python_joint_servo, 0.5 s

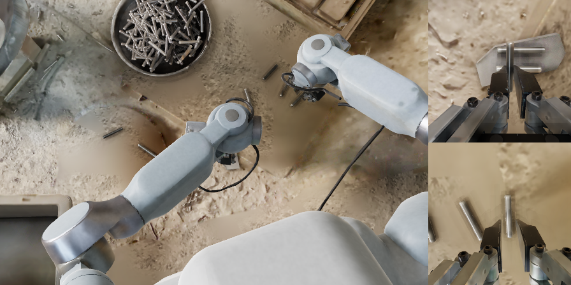R joints -41 48 -22 77 138 3 65, 382 -299 33, 0 0 -100, -91 -41 0, 16. L joints 32 -83 48 -74 -134 -42 -71, 311 -73 45, 1 0 -100, 91 -41 0, 7. Camera 106 32 1438, 17 -6 -98, -34 -94 0
right.servo_j([-0.708, 0.839, -0.386, 1.344, 2.403, 0.053, 1.127])
right.gripper.move(0.016)
left.servo_j([0.553, -1.447, 0.831, -1.285, -2.337, -0.737, -1.246])
left.gripper.move(0.007)

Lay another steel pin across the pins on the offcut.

right.servo_j([-0.710, 0.872, -0.402, 1.281, 2.384, 0.033, 1.086])
left.servo_j([0.571, -1.460, 0.824, -1.238, -2.341, -0.712, -1.209])
left.gripper.move(0.000)
